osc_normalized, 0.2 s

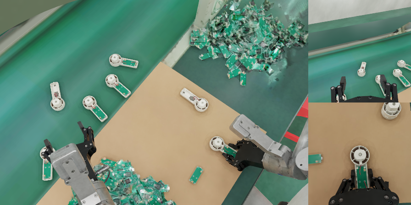R 209 -97 18, 56 13 -82, 23 -97 0, 26. L 467 219 215, 96 -15 -24, -16 -99 -2, 71. Camera 219 182 804, 29 -25 -92, -65 -76 0

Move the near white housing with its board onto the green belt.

[0.006, 0.001, 0.004, 0.001, -0.005, -0.003, 0.58, 0.000, 0.000, 0.000, 0.000, 0.000, 0.000, -1.00]
